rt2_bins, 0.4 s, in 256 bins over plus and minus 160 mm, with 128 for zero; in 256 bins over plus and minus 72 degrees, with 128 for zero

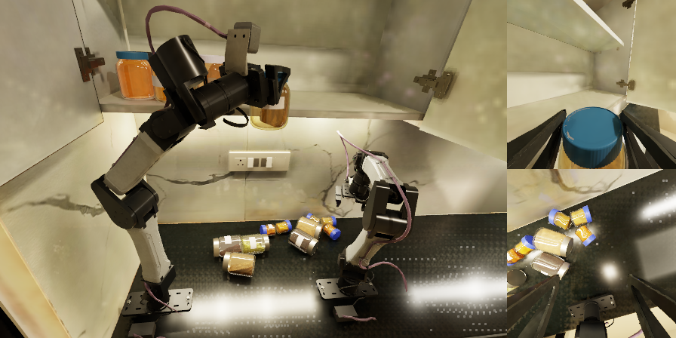R 220 -389 225, 23 -8 -97, -33 -94 0, 89. L 38 14 718, 63 -73 28, -76 -65 1, 72. Camera -455 107 758, 87 -13 -47, -11 -99 6

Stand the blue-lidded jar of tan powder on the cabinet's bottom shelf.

0 128 128 128 128 128 128 0 170 181 146 125 120 167 167
